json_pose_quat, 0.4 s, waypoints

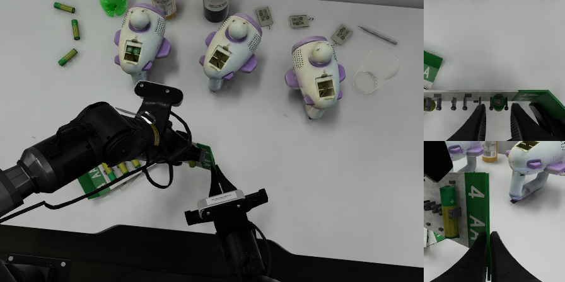R 233 -23 128, 87 37 -33, 39 -92 0, 1. L 263 44 172, 18 -33 -93, -20 -93 29, 19. Camera 101 -30 863, 25 3 -97, 12 -99 0
{"right": {"position": [0.233, -0.023, 0.128], "rotation": [0.113, -0.800, -0.163, -0.566], "gripper": 0.001}, "left": {"position": [0.263, 0.044, 0.172], "rotation": [0.159, 0.978, -0.086, 0.107], "gripper": 0.019}}

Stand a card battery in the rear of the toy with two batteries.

{"right": {"gripper": 0.000}, "left": {"position": [0.260, 0.036, 0.145], "rotation": [0.157, 0.978, -0.087, 0.104]}}
